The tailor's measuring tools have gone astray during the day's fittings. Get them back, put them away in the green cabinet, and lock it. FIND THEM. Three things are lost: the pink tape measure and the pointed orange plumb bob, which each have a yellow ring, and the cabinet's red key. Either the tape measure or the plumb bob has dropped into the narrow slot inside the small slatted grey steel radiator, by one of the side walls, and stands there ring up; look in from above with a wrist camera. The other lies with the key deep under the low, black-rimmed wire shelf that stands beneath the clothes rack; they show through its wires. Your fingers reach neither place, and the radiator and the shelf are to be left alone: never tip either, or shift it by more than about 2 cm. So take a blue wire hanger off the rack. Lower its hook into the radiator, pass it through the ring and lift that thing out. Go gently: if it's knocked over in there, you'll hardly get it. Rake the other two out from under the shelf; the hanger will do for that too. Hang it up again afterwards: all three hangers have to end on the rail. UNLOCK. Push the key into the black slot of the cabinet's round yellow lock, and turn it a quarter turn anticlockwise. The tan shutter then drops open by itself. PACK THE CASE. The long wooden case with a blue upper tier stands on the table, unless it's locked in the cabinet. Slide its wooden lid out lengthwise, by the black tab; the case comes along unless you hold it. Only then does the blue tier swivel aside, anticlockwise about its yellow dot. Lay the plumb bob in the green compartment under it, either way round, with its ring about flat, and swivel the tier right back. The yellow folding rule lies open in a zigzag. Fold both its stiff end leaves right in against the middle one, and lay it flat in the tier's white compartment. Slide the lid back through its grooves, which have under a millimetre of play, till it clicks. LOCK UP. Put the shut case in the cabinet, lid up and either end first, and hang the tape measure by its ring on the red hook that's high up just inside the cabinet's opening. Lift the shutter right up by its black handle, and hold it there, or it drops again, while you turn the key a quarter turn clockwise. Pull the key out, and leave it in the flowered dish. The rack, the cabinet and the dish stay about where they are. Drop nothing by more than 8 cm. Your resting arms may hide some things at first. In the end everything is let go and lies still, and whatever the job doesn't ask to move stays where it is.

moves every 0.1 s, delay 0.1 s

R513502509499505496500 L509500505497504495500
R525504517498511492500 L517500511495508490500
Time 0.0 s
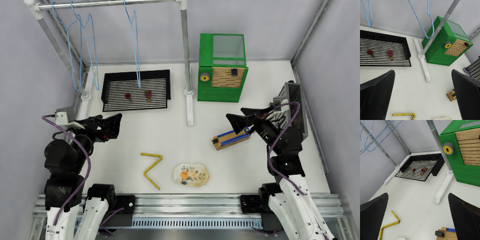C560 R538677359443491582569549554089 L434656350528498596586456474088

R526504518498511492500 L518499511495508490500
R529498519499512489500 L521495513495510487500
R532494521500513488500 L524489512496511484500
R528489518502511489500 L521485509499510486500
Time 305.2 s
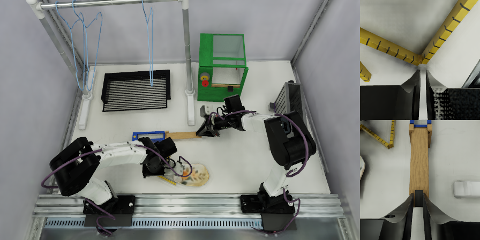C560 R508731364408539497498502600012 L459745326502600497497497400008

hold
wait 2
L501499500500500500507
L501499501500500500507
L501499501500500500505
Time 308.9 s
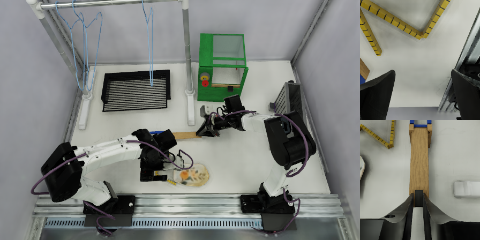C560 R508731364408539497498502600012 L460732326501600497499497400087

L528522503501488499500
L526518505503489497500
L522515506503490496500
L519513505503492497500
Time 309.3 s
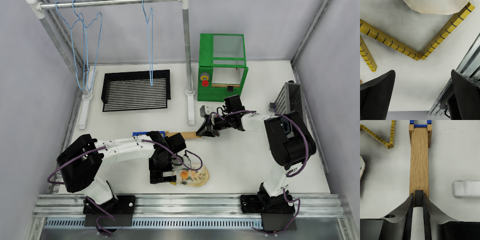C560 R508731364408539497498502600012 L466738326499600496509496400087

L515510505503494497500
L511510505503496498500
L507510504502498498500
L505512504
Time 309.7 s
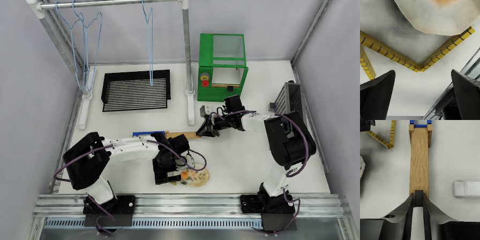C560 R508731364408539497498502600012 L469741326501600496514496401087

L503513503
L501514502
L499511501
L497510500
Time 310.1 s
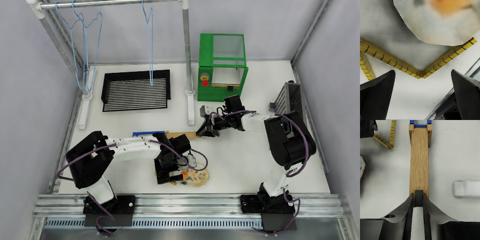C560 R508731364408539497498502600012 L471743327503600497514497401087

L495508499
L494508498
L493508498500500502460
L494508498500500502460
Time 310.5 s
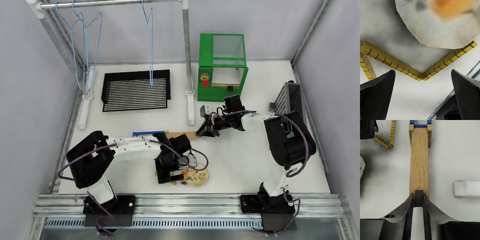C560 R508731364408539497498502600012 L472743328504600498514497401087

L494507498500499502460
L496505498500500501460
L498503499500500500460
L500502500500500500467
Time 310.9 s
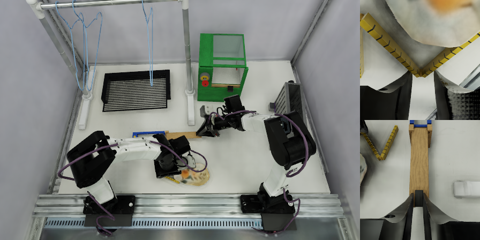C560 R508731364408539497498502600012 L470744327502600498515497401023

L499502500500500500486
L499502500500500500487
L499502500500500500487
hold
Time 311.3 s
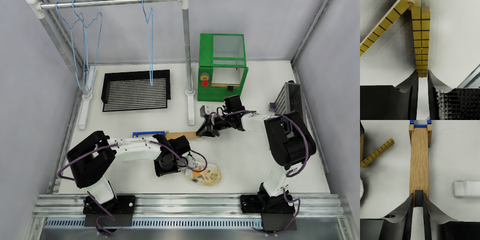C560 R508731364408539497498502600012 L471745327502600498515498401014

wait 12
L499502499500500500514
L500502499500500500505
L500502499
L501499501500500500495
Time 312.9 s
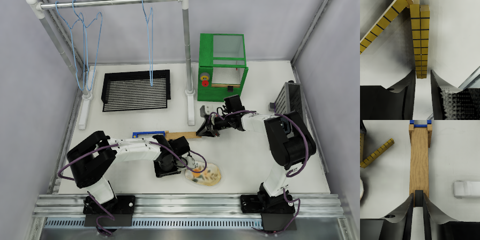C560 R508731364408539497498502600012 L470745327502600498515498401023

hold
L501498501
hold
L501498500500501500517
L501498500500501500517
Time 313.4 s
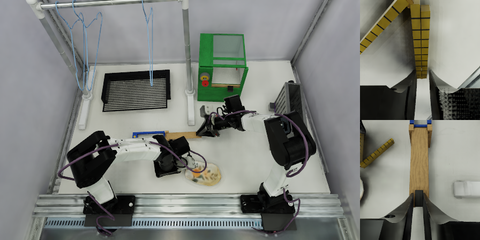C560 R508731364408539497498502600012 L470745327502600498515497401020

L501498501501501500513
L501499502
L501499502
L501499503
L501486502
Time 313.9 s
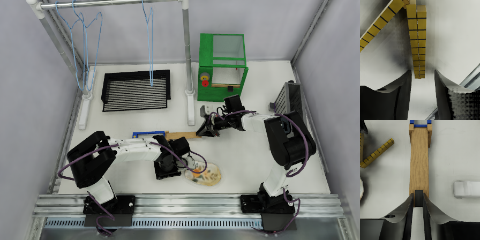C560 R508731364408539497498502600012 L470745326502600497515497401035

L501473502
L507467503500504499509
L512464505500508498509
L517470507500515499521
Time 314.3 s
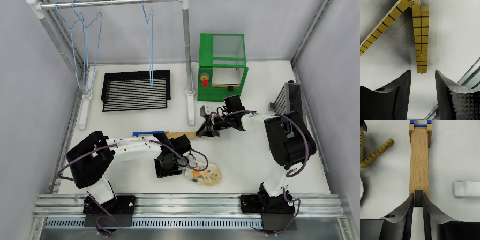C560 R508731364408539497498502600012 L472741328502600498514498401040

L518478507499519500515
L512486503499516501511
L511492502498517502516
L509493501498516502515
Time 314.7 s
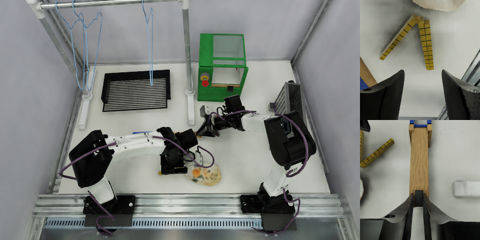C560 R508731364408539497498502600012 L478736331504600499500499400060

L513491503498516501511
L511492502499512500500
L508493501498511500515
L506494500498510501515
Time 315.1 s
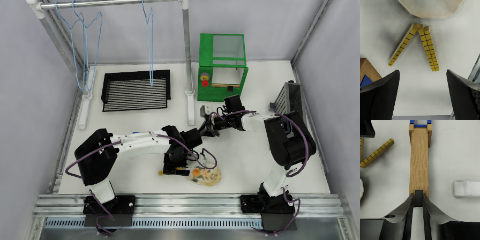C560 R508731364408539497498502600012 L481735332503600499487499401074

L508493500498510501511
L510493500498510500500
L510493500498510500500
L508493500498509500500
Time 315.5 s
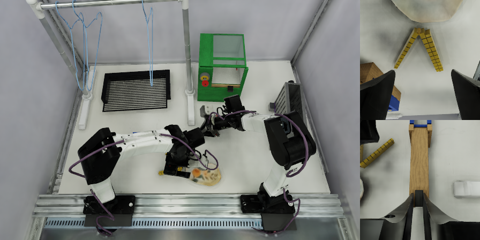C560 R508731364408539497498502600012 L483734333502600499480499402087

L506494499498506500500
L503495497498504500500
L502495496498503500500
L501496496497502500500
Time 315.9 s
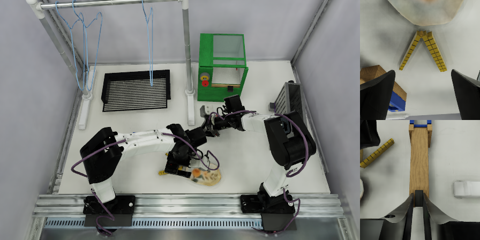C560 R508731364408539497498502600012 L485734334502600499474499403087

L501496496497502500500
L501496496
L502496496
L501497497
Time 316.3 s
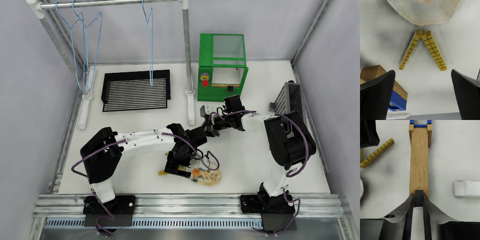C560 R508731364408539497498502600012 L485733333502600498473499404087

L501499497
L500500498
hold
hold
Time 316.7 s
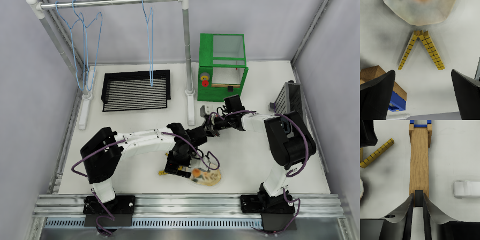C560 R508731364408539497498502600012 L485732332502600496472497404087

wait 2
L501510500
L501518500
L502525500501501500500
L500522500
L499521499
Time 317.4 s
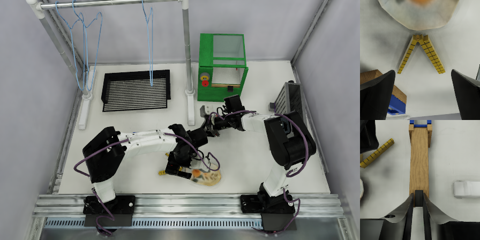C560 R508731364408539497498502600012 L486736332501600495472496404087

L499518500
L498518500
L497518500
L497517500
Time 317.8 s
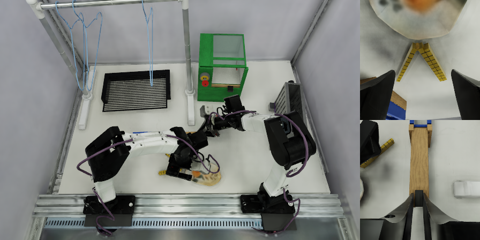C560 R508731364408539497498502600012 L486739332501600495471496404087

L497516500
L496516500
L496515500
L495512500
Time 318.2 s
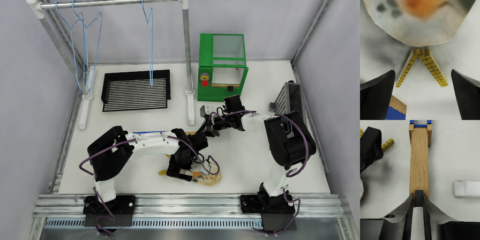C560 R508731364408539497498502600012 L486742332501600496471496404087

L495510500
L495508500
L495507499
L494507499501500501460
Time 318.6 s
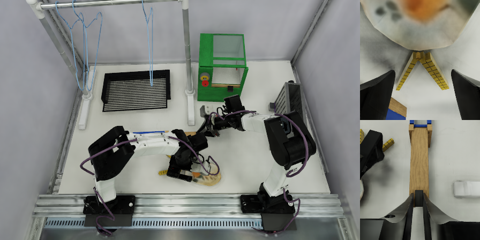C560 R508731364408539497498502600012 L487743332502600496471496404087

L494507499501500501460
L495506500500500501460
L498503501501500500460
L500500502501500500460
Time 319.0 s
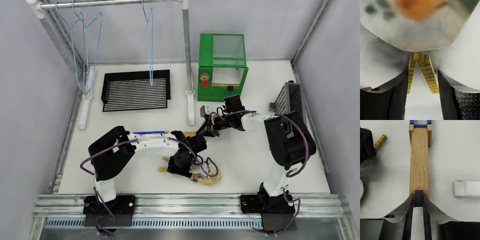C560 R508731364408539497498502600012 L485745331501600495471496404037

L499500501501500500470
L499500501501500500479
L499500501501500500479
L499500501500500500479
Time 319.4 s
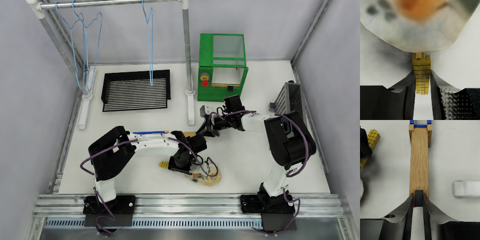C560 R508731364408539497498502600012 L486745332501600496471496404022

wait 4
L494493502
L488485504
L485469507500499501490
L484453511
L482442516501496500490
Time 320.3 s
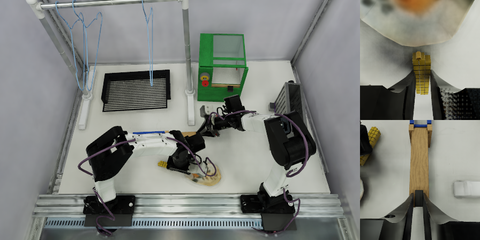C560 R508731364408539497498502600012 L483743332500600495470496405022

L484436520501495499490
L479443525500494499490
L473452527499493501490
L475466520498494502490
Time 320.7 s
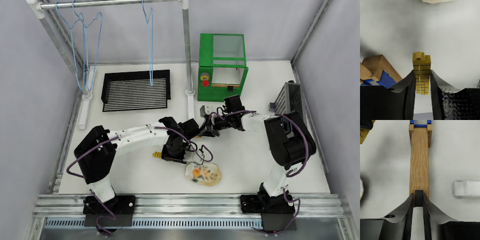C560 R508731364408539497498502600012 L480731338502600497474498403022

L475475523498494501490
L476480527499494500490
L481482525500494499490
L483488529500494499490
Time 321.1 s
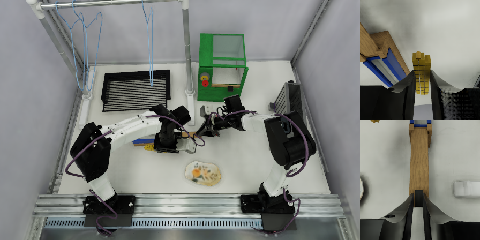C560 R508731364408539497498502600012 L471726347500600495483495402022

L488494528500496499490
L488498529499496499490
L492498522499496500490
L497499519
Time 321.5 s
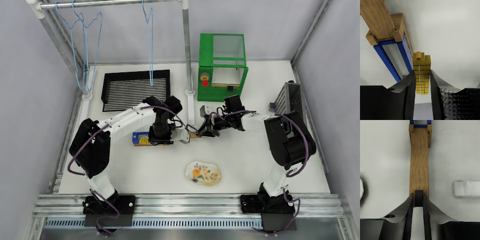C560 R508731364408539497498502600012 L466726355500600495489495401022

L501498518
L501499520501499498490
L500499520501498498490
L502498519501498498490
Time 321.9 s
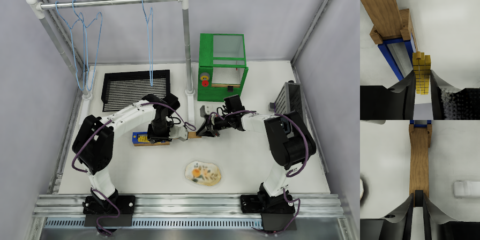C560 R508731364408539497498502600012 L464728357499600494489494401022

L503497518502498497490
L503497517502498497490
L502497517502498497490
L502497516501498498490
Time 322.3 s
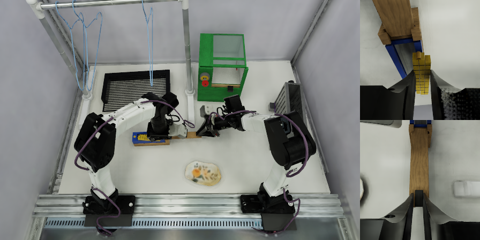C560 R508731364408539497498502600012 L464730361499600494490494401022

L503496513
L504494511
L504492509
L504492508
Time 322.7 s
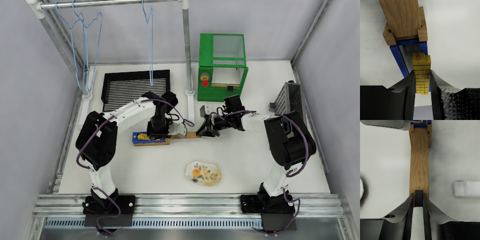C560 R508731364408539497498502600012 L463731362499600494491494401021

L504492509
L504492508
L503493507
L500497501
L499500497
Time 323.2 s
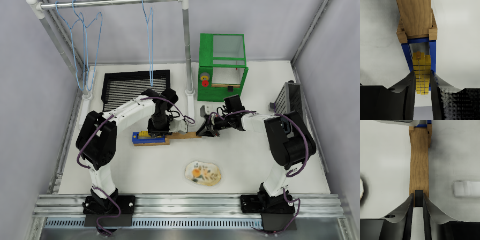C560 R508731364408539497498502600012 L465729365502600497491497400021

L499501496
L499501496
L500500497
hold
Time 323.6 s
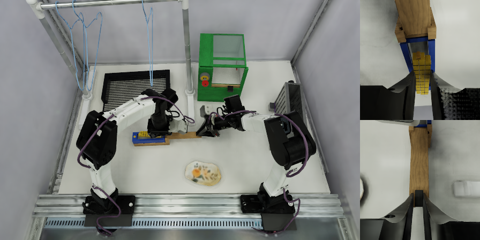C560 R508731364408539497498502600012 L464730365501600495492495400021

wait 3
L500500501500498500490
L499501502500495500490
L499502503500493500490
L498503503500492500490
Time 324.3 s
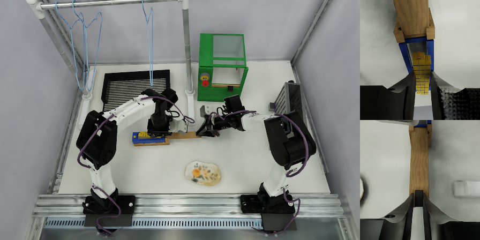C560 R508731364408539497498502600012 L464730364501600494493494400021

L499503503500493501490
L500503502500495500490
L501502502500497500490
L501501501
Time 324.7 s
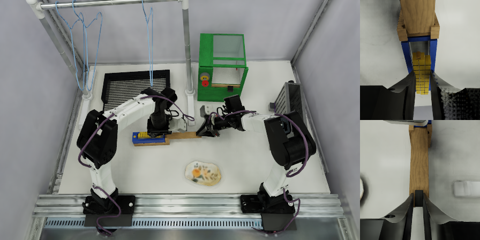C560 R508731364408539497498502600012 L464730365501600494497494400021

L501501502
L501501502
hold
hold
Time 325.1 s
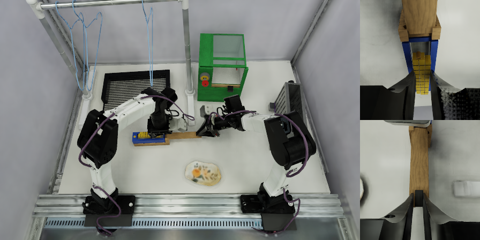C560 R508731364408539497498502600012 L464730365501600494499494400021

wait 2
L500502501
L500504501499500501490
L500505501
L500507500
L500505500
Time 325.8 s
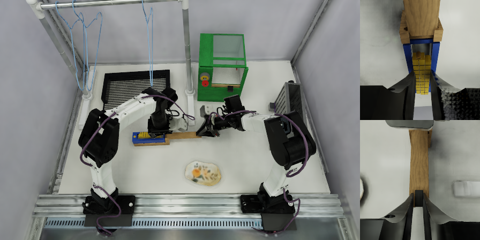C560 R508731364408539497498502600012 L464731365500600493499493400021

L500502500
L500502500
L500502500
L500502500
hold
L500502500
L500502499
L499502499
L499502499
L499502498
L499502498
L498502498
L498502498
L499502498
L498502498
L499502498
L499502498
L499502498499500501514
L499501498499500501507
L499501498499500501506
